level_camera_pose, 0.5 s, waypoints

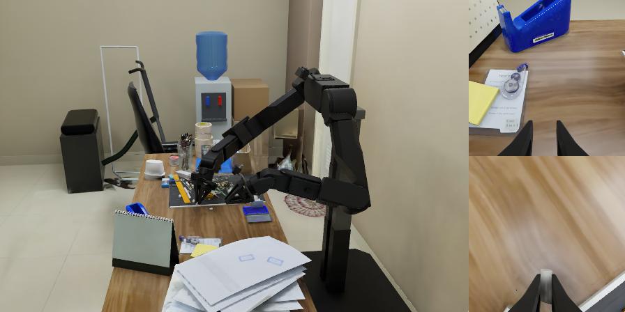R -148 776 1577, -28 82 -50, -89 -3 46, 9. L -23 689 1410, -86 50 -5, -6 -1 100, 20. Camera 824, 0 34 94, 100 0 0
R463694644472582450411497546009 L494672602414550495494499600020

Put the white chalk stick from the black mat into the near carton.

R461692645471581449411497546001
